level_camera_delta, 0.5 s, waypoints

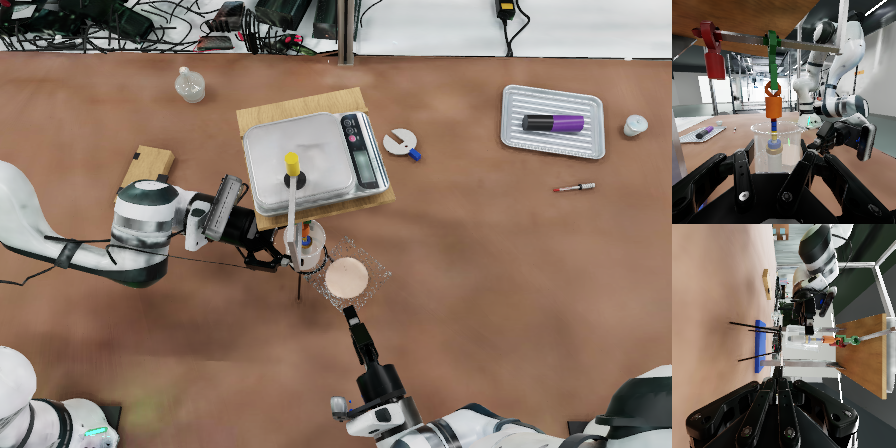R 19 892 224, -37 3 93, -4 -100 2, 2. L -63 821 336, 96 2 -27, -27 0 -96, 68. Camera 1023, -1 91 42, 100 1 0

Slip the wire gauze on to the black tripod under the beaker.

R500499500500500500498 L502502504498499491459
